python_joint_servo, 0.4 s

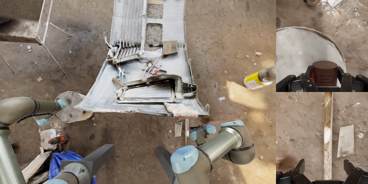R joints 23 31 69 -190 -90 -67, 275 -593 210, -1 0 -100, 0 100 0, 87. L joints 128 5 77 -176 -96 62, 392 729 391, 10 -4 -99, 39 92 1, 58. Camera 286 -15 1715, 21 1 -98, 7 -100 0
right.servo_j([0.396, 0.537, 1.200, -3.318, -1.577, -1.161])
right.gripper.move(0.087)
left.servo_j([2.238, 0.093, 1.343, -3.069, -1.669, 1.081])
left.gripper.move(0.058)

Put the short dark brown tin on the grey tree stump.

right.gripper.move(0.088)
left.servo_j([2.237, 0.098, 1.338, -3.068, -1.669, 1.080])
left.gripper.move(0.073)
